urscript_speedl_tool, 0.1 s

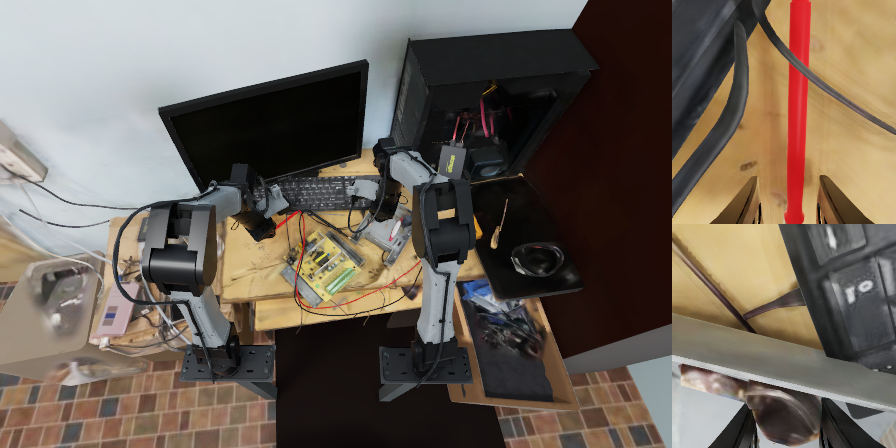R 139 856 542, -6 100 2, 30 0 95, 32. L -175 870 495, 25 95 19, 63 -1 -78, 30. Camera 893, 1 86 51, 100 -2 0

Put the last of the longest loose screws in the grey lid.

speedl(in_tool([-0.003, 0.002, -0.002, 0.00, 0.00, 0.00]), a=5) # right
rq_move(191) # right
speedl(in_tool([0.000, 0.000, 0.000, 0.00, 0.00, 0.00]), a=5) # left
rq_move(177) # left
